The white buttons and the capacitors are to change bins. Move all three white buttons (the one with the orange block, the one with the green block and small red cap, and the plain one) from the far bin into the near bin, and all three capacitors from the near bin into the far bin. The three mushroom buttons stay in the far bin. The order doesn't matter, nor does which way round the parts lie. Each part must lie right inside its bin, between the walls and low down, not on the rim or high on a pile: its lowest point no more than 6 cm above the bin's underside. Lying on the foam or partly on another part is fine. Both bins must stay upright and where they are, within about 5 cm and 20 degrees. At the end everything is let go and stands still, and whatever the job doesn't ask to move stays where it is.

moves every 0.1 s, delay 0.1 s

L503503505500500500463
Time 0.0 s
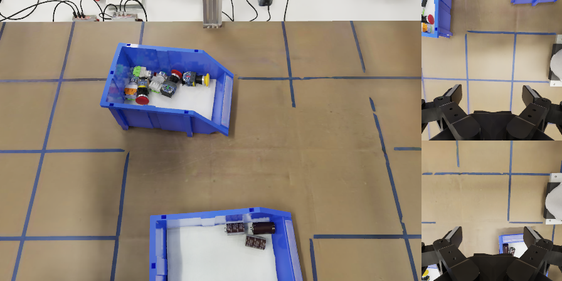C566 R591605293501600497501497400085e591533175 L407603294502600502502502400085e406533173

L506505511500501500463
L515514526501502500466
L524522540501503500481
L535533557500504500500
L542540568499504500500
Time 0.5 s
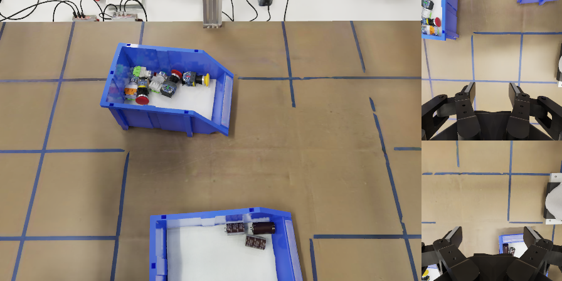C566 R591605293501600497501497400085e591533175 L411606302501600507498507400048e407531180

L546543576498504500500
L548544580498503499500
L548544581498503499500
L547544581499503499500
L546543581499503499500
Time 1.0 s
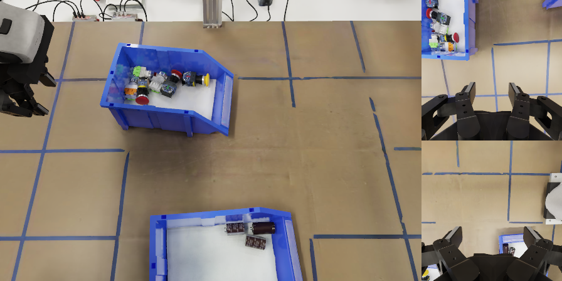C566 R591605293501600497501497400085e591533175 L425619325501600509491509401047e408525205

L545542581500503500500
L544542581500503501500
L543542581501504502500
L541541578501504502500
L539540576501503502500
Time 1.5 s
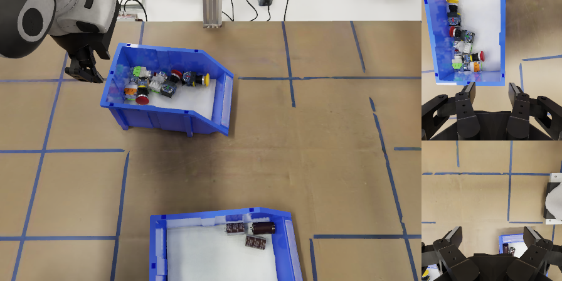C566 R591605293501600497501497400085e591533175 L443634354503599511484511402047e412530238

L533535566501502502500
L528530558501502502500
L520522544
L514516532
L507510520
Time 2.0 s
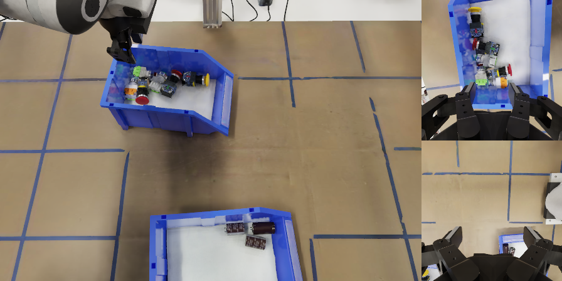C566 R591605293501600497501497400085e591533175 L453643371503599512480512403047e416539257

L503505511
L500503506
L499503503499499503500
L499504502499499503500
L499504502499499503500
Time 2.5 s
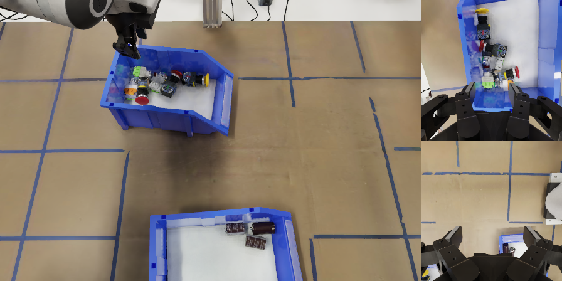C566 R591605293501600497501497400085e591533175 L454644375503599513480513403047e417542260

L500504502
L500504502
L500503502
L500502501
hold
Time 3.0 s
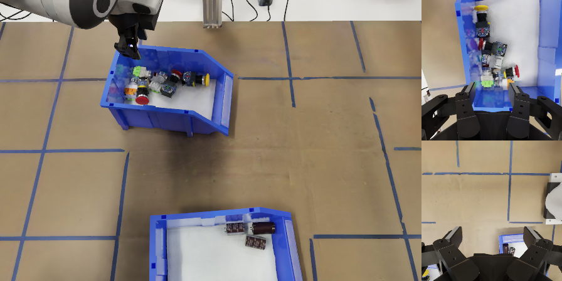C566 R591605293501600497501497400085e591533175 L454645375501599512480512403047e417543261

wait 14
L500504499
L501510499
L503526500502500500500
L505542500503500500500
L509563502505501499500
L512578504505501499500
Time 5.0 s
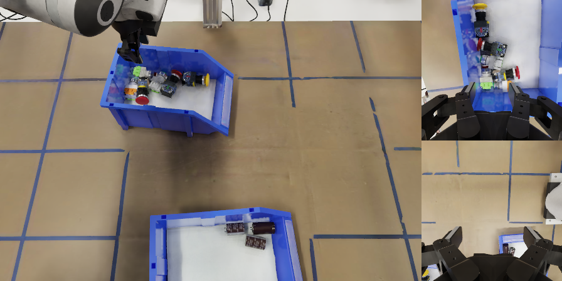C566 R591605293501600497501497400085e591533175 L455650375500599513480513403047e418544263

L512582505505501499500
L512579506505501499500
L509566506505501499500
L506553506504500499500
L502536506503500499500
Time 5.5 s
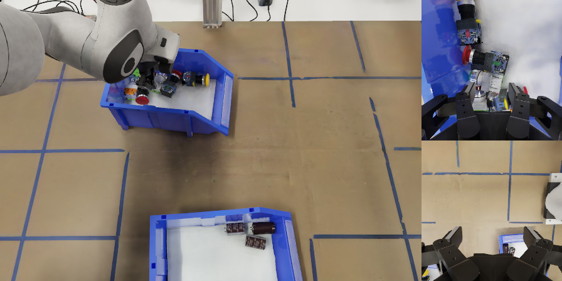C566 R591605293501600497501497400085e591533175 L459680374501598517478517404047e422554272

L500524507
L500512508
L500506509
L499504504500499499500
L497504499498499499500
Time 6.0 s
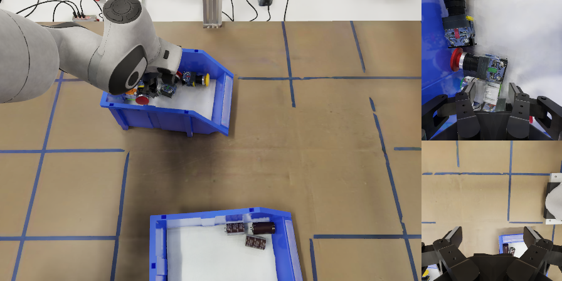C566 R591605293501600497501497400085e591533175 L459684374501598518478518404047e423557274

L495503493496499500500
L493502487493499500500
L492501482490499500500
L492500478488499500500
L493499475486499499500
L496499474484500498500
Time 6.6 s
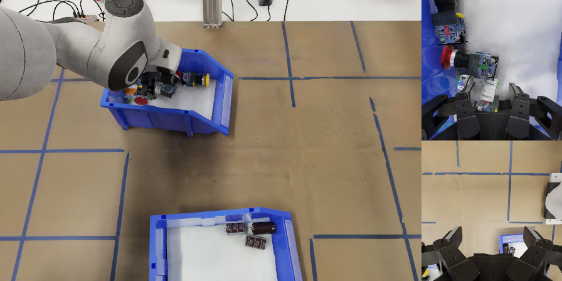C566 R591605293501600497501497400085e591533175 L458684370498599510478510403047e423556273

L498499476485500498500
L500500479486501497500
L502501486490501496500
L503502492493501496500
L504496497496501495500
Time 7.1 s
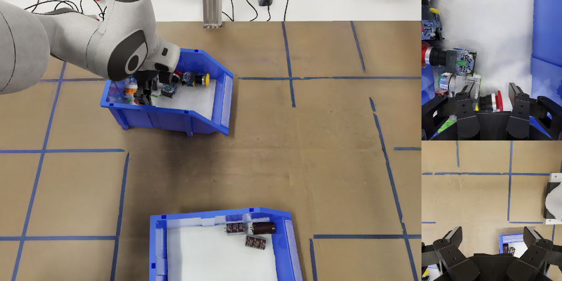C566 R591605293501600497501497400085e591533175 L455683363495600496480495402048e422555273

L505489499498501495500
L506479507502505493536
L506470513505508492536
L507470517506509492534
L507475518506508492521
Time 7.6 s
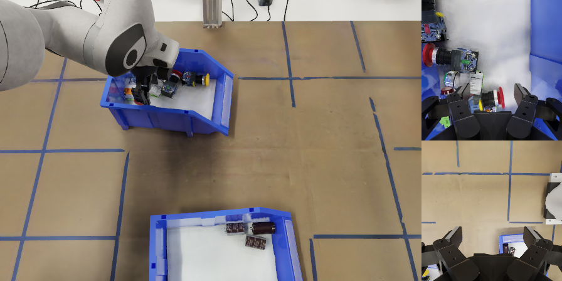C566 R591605293501600497501497400085e591533175 L456678365496600498476497403069e421554272

L506486512504505493508
L506495507502504494500
L506500503501503494500
L506501502500502495500
L505501502500502495500
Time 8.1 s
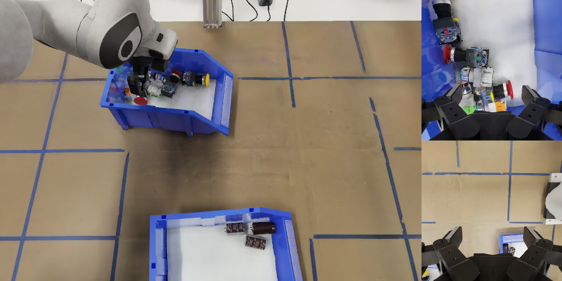C566 R591605293501600497501497400085e591533175 L456673368497600502472501404083e420552271

L505501502500502495500
L504501502500501495500
L503502501500501497500
L501503500
L502503499
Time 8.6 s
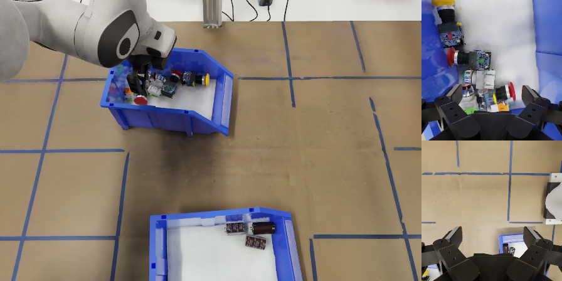C566 R591605293501600497501497400085e591533175 L457672369501600502471503404083e419552271

L502503499
L501503499
hold
hold
hold
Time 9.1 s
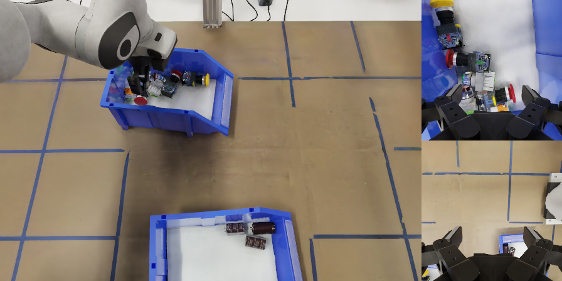C566 R591605293501600497501497400085e591533175 L457673369502600502470503405083e419552271

hold
hold
L501504504503497500465
L502509507506494500465
L503523509508492500467
L503535509509489501483
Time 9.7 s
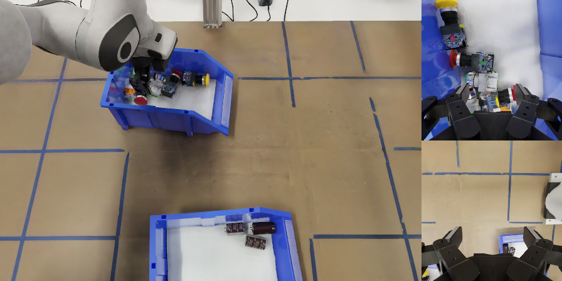C566 R591605293501600497501497400085e591533175 L458674370503600506472506404057e419553272

L502536506507492502500
L501531504504494503500
L500518503502497503500
L498506504502498504500
L496501499499498504500
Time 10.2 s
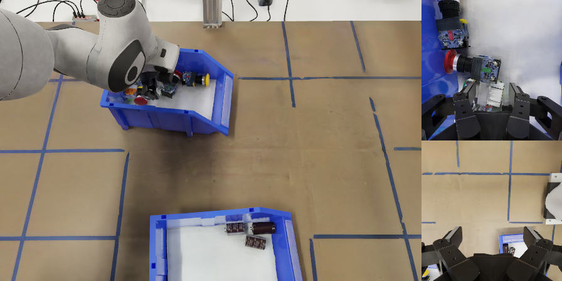C566 R591605293501600497501497400085e591533175 L459685371505599512478513403048e422557274

L494500494497498504500
L492499488494498505500
L491498483491498505500
L491497478488498505500
L491497474486498505500
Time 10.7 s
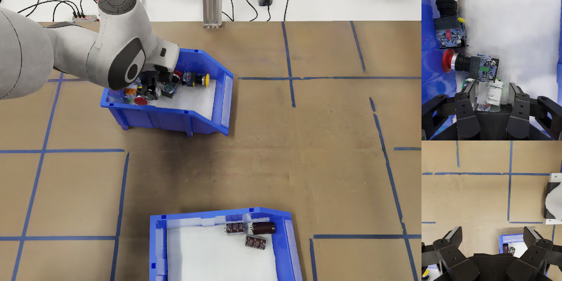C566 R591605293501600497501497400085e591533175 L459684370503600509478509403048e421557274

L493497474486498504500
L495498476487498503500
L496498482490499502500
L497499486493499502500
L497494489495499501500
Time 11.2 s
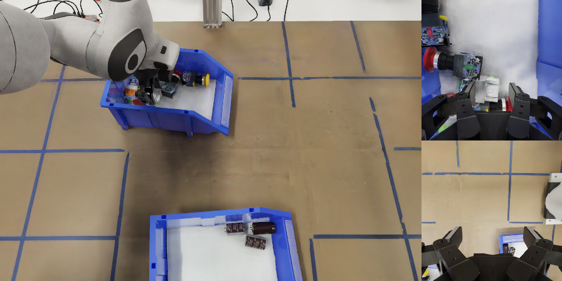C566 R591605293501600497501497400085e591533175 L457683365500600498479498402048e421556274

L497488490496500501500
L498477498499502499536
L499467505501505498536
L500466510503506498534
L500469513503506498521
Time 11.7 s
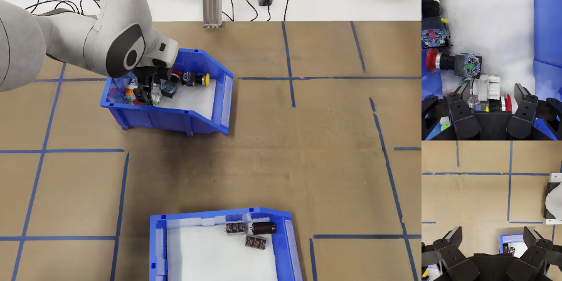C566 R591605293501600497501497400085e591533175 L458680366501600498476498403069e420555273

L500478508502504499509
L500487503
L500492499
L500494498
L500494498
